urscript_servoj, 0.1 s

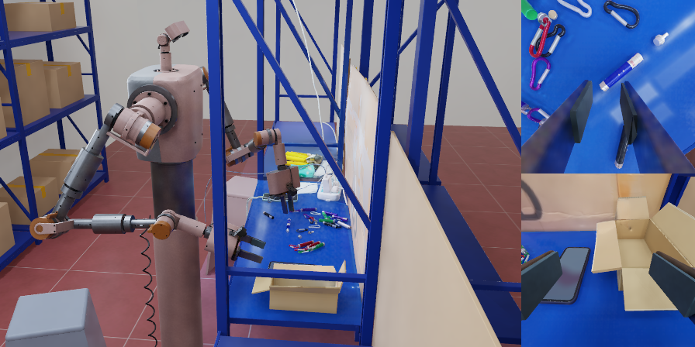R joints 60 -74 -80 -121 20 23 1, 371 -407 115, 94 1 -34, 1 -100 -3, 78. L joints -115 -97 150 -98 -15 102 -24, 435 50 54, 17 -18 -97, -67 -74 2, 25. Camera 518 -1777 867, -10 93 -34, 99 10 0
servoj([1.0542, -1.2838, -1.3978, -2.1199, 0.3552, 0.4016, 0.0116]) # right
rq_move(0) # right
servoj([-2.0059, -1.6905, 2.6237, -1.7170, -0.2554, 1.7754, -0.4169]) # left
rq_move(172) # left

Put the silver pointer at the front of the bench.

servoj([-2.0028, -1.6601, 2.5916, -1.6528, -0.1893, 1.5569, -0.4247]) # left
rq_move(173) # left
